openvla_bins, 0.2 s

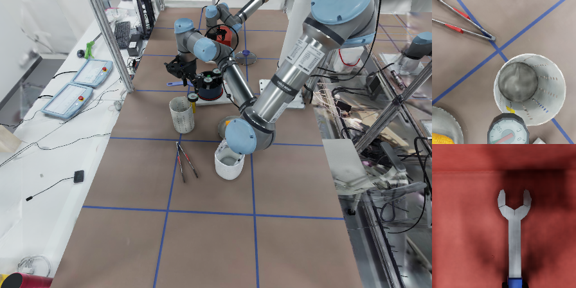R -29 -691 1694, 0 57 82, -9 82 -57, 16. L -124 -276 1106, 0 58 82, -75 -54 38, 75. Camera 1017, 0 -57 -82

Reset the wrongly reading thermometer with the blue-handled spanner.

128 128 128 128 128 128 0 128 128 128 128 128 128 221
